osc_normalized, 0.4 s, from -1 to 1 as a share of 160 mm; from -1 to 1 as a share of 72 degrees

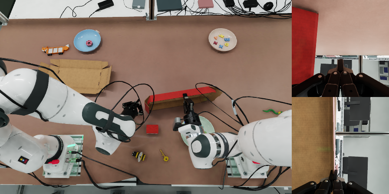R 258 -171 168, 98 11 -17, 16 1 99, 4. L 253 88 98, 78 -37 -51, 41 91 -4, 0. Camera -12 26 938, 33 2 -94, -1 -100 -2

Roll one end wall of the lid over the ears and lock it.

[0.000, 0.000, 0.000, 0.000, 0.000, 0.000, 0.99, -0.213, -0.104, 0.008, -0.004, -0.002, -0.042, 0.10]
